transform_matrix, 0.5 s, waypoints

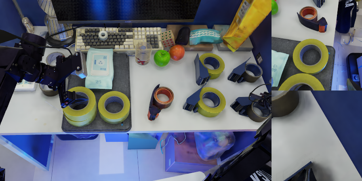R 307 -696 56, 54 -39 -75, -59 -81 0, 0. L 364 53 273, 2 -72 -69, -100 -1 -1, 87. Camera -14 -3 858, 49 -15 -86, -20 -98 6
right matrix: 0.606 -0.589 0.535 0.307 -0.443 -0.808 -0.388 -0.696 0.661 -0.002 -0.750 0.056; gripper: 0.000
left matrix: 0.000 -1.000 0.017 0.364 -0.692 -0.012 -0.721 0.053 0.721 -0.011 -0.692 0.273; gripper: 0.087

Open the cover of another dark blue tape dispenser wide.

right matrix: 0.666 -0.457 0.590 0.366 -0.346 -0.890 -0.299 -0.674 0.661 -0.005 -0.750 0.050
left matrix: 0.005 -1.000 0.012 0.363 -0.692 -0.012 -0.722 0.052 0.722 -0.005 -0.692 0.272
